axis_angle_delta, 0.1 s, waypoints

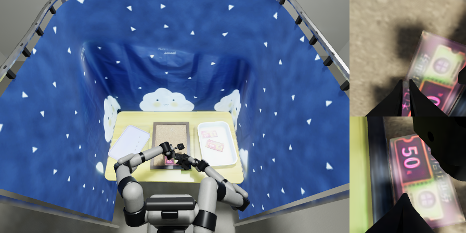R 361 -38 21, 13 70 -70, 98 -19 -1, 0. L 421 -2 25, 7 -20 -98, -95 -33 -1, 8. Camera -112 -25 1343, 56 0 -83, -2 -100 -1

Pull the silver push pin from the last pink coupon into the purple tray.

right rotation: -0.44 0.60 0.67 0.5; gripper: 0.1
left position: 0.0 0.0 0.3; rotation: 0.26 -0.96 0.05 0.2; gripper: 0.4
